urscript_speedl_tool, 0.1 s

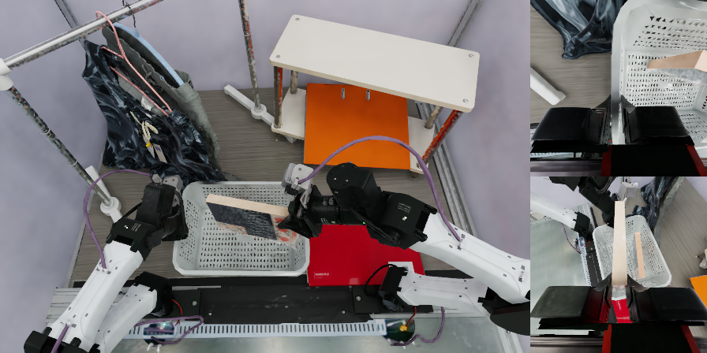R 22 685 296, -86 45 22, 29 8 95, 22. L -251 868 351, 9 83 55, 99 -11 1, 16. Camera 961, -3 86 51, 100 3 0

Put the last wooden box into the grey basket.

speedl(in_tool([-0.085, -0.017, 0.061, 0.09, -0.10, -0.14]), a=5) # right
rq_move(255) # right
speedl(in_tool([0.000, 0.000, 0.000, 0.00, 0.00, 0.00]), a=5) # left
rq_move(255) # left
